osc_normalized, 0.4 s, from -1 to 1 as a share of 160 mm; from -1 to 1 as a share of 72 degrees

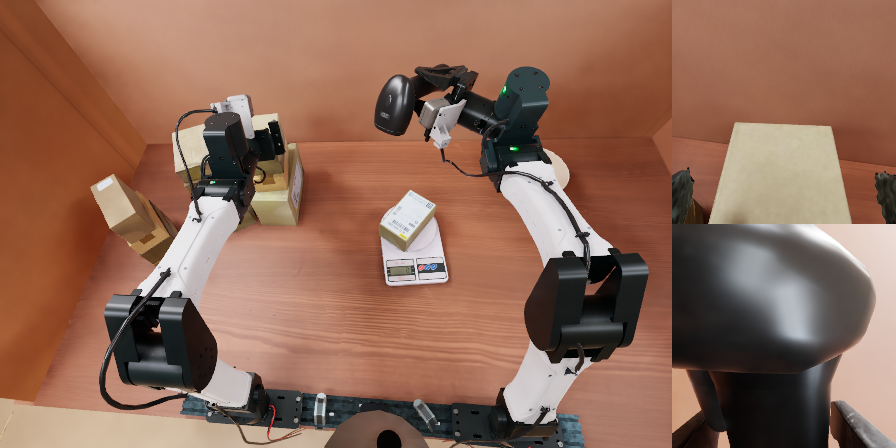R 532 -66 393, 54 84 7, 19 -20 96, 55. L 522 270 307, 94 12 -31, 13 -99 1, 91. Camera -3 3 822, 49 12 -86, 7 -99 -9

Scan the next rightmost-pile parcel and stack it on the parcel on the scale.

[0.000, 0.000, 0.000, 0.000, 0.000, 0.000, 0.67, 0.028, 0.003, -0.010, 0.002, 0.002, -0.002, -1.00]
